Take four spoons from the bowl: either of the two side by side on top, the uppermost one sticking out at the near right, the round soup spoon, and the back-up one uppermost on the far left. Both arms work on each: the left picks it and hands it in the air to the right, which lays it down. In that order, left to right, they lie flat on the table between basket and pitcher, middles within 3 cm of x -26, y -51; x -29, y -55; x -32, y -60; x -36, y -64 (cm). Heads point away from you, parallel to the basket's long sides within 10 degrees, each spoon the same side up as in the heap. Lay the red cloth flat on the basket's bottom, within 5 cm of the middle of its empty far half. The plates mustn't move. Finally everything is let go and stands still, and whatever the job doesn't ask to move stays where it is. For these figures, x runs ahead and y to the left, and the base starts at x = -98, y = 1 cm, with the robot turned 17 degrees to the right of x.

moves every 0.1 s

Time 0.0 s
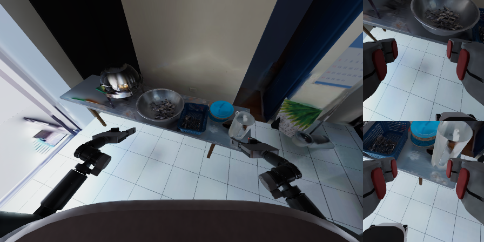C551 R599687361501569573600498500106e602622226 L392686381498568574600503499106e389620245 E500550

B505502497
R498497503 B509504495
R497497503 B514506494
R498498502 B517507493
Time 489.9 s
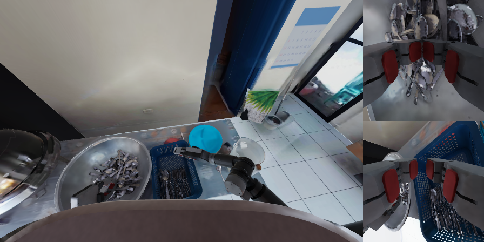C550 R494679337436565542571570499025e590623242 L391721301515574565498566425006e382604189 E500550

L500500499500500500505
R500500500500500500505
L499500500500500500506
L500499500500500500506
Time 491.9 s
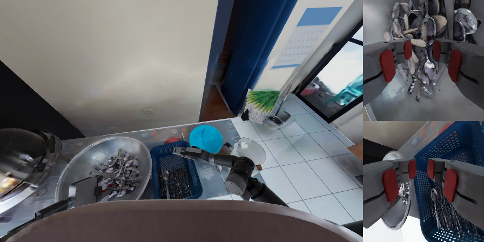C550 R494679336436565541571571499026e591623242 L391715305517583553498554416055e358595204 E500550

L508482525483504499540
R501500500500501500505 L508482528482505499538
L506480529482505499520
L502479531483504500505
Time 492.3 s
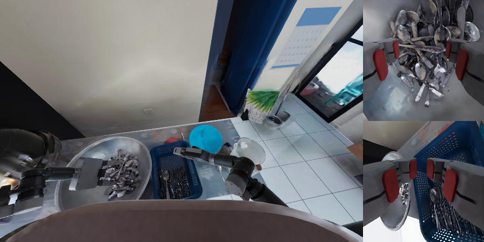C550 R495679337437565542571570499025e591623242 L393709315521594527494529404100e341579246 E500550

L506477533482503499500
R500499500500500500505 L508482524489502498500e515498539
L512486514497501497500e507501515
L505495505
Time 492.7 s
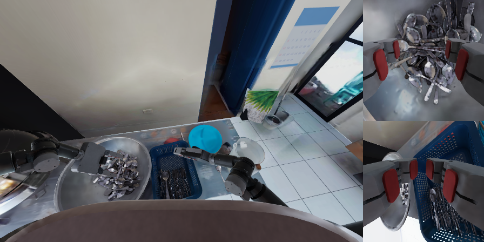C550 R495679336436565542571570499026e591623242 L394703322523596516493518402101e344577260 E500550

hold
hold
hold
hold
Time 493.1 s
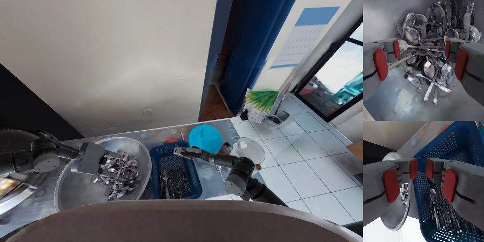C550 R495679336436565542571570499024e591623242 L394703322522596515493517402100e344577260 E500550

R499500500500500500505
hold
hold
hold
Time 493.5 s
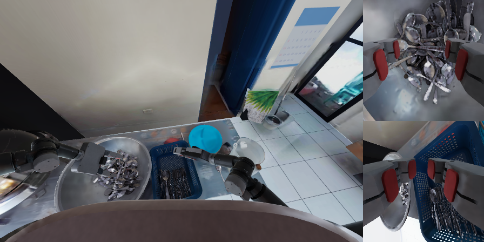C550 R495679337436565542571570499030e590623242 L394703322522596515493517402100e344577260 E500550

hold
hold
hold
R500499500500500500505
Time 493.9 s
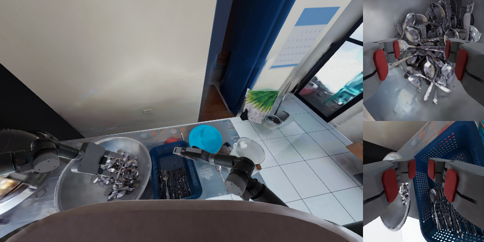C550 R495679337436565542571570499031e590623242 L394703322522596515493517402100e344577260 E500550

hold
hold
R499500500500499500505
hold
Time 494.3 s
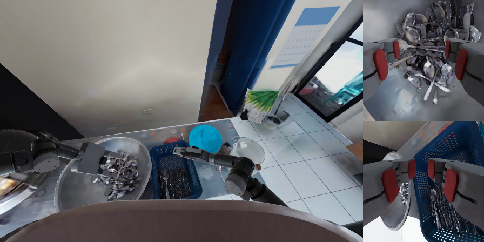C550 R494679336436565542571571499027e591623242 L394703322522596515493517402100e344577260 E500550

hold
hold
hold
hold
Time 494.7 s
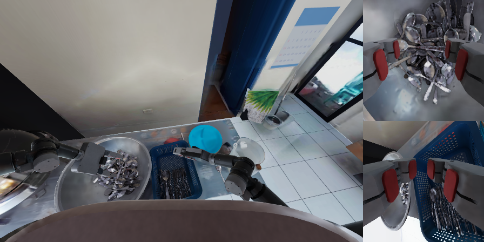C550 R494679336436565542571571499028e591623242 L394703322522596515493517402100e344577260 E500550

hold
R500499500500500500506
hold
hold
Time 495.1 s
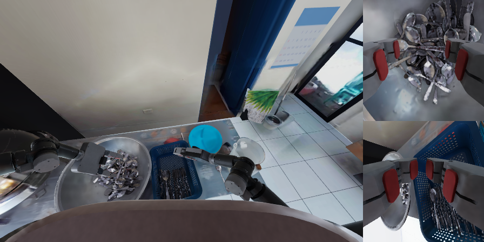C550 R494679336436565542571570499027e591623242 L394703322522596515493517402100e344577260 E500550

R499499500500500500505
hold
hold
hold
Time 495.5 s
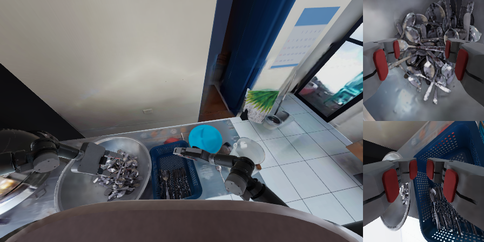C550 R494679336436565542571570499028e591623242 L394703322522596515493517402100e344577260 E500550

R500500500500500500505
hold
hold
hold
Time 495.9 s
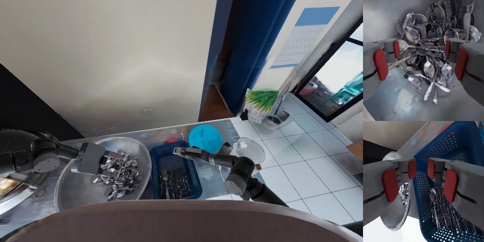C550 R495679336436565542571570499030e591623242 L394703322522596515493517402100e344577260 E500550

hold
hold
hold
hold
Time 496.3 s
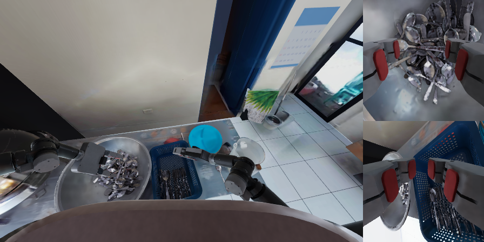C550 R495679336436565542571570499031e591623242 L394703322522596515493517402100e344577260 E500550

hold
hold
R499500500500500500505
hold
